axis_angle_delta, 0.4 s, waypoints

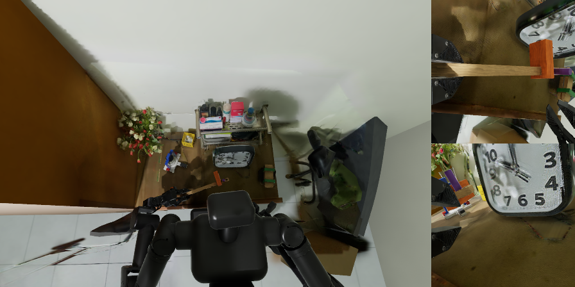R 172 -86 123, 71 56 -43, -51 -1 -86, 28. L 189 199 107, 23 -70 -68, -96 -28 -3, 18. Camera 72 40 1344, 33 -1 -94, -4 -100 0

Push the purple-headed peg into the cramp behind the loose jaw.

right position: 2.7 0.4 -1.1; rotation: -0.83 -0.52 -0.21 19.5; gripper: 2.8
left position: -2.8 -10.3 -1.5; rotation: -0.26 0.92 0.28 24.5; gripper: 0.0
